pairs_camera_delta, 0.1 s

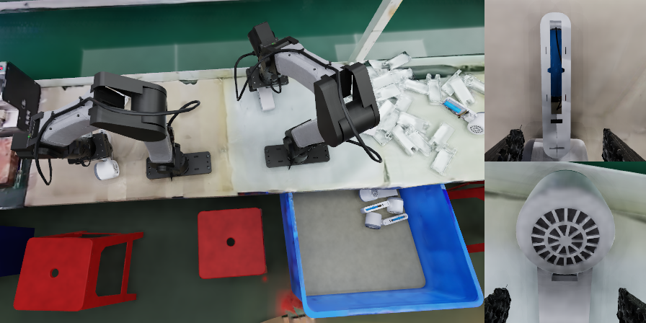R 72 -254 906, -5 -1 100, 98 -20 5, 73. L -419 -33 831, -3 1 100, 98 -22 3, 54. Camera 859, 0 -28 -96

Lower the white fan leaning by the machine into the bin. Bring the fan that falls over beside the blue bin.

R: position x=+1 y=+6 z=+18 rotation rx=-0.1 ry=-0.4 rz=+0.0 grip=+1 | L: position x=-5 y=+1 z=+19 rotation rx=-0.6 ry=-1.8 rz=-0.5 grip=-1
